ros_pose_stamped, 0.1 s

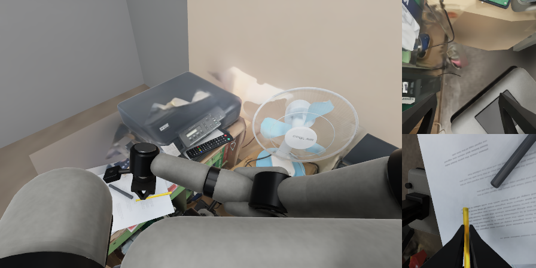R 342 233 170, -25 18 -95, 96 14 -23, 5. L 344 5 8, 39 -31 -87, -64 -77 -1, 65. Base. Camera 58 59 769, 68 -1 -73, 1 -100 2
right_pose: {position: {x: 0.3422, y: 0.2332, z: 0.1703}, orientation: {x: -0.656, y: -0.738, z: 0.017, w: 0.158}}
right_gripper: {position: 0.0050}
left_pose: {position: {x: 0.3444, y: 0.0048, z: 0.0075}, orientation: {x: 0.908, y: -0.331, z: 0.245, w: 0.082}}
left_gripper: {position: 0.0655}
base: {forward: 0.0000, left: 0.0000, turn_left: 0.000}

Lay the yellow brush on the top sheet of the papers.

right_pose: {position: {x: 0.3409, y: 0.2541, z: 0.1771}, orientation: {x: -0.650, y: -0.740, z: 0.019, w: 0.171}}
right_gripper: {position: 0.0000}
left_pose: {position: {x: 0.3444, y: 0.0049, z: 0.0075}, orientation: {x: 0.908, y: -0.331, z: 0.245, w: 0.082}}
left_gripper: {position: 0.0662}
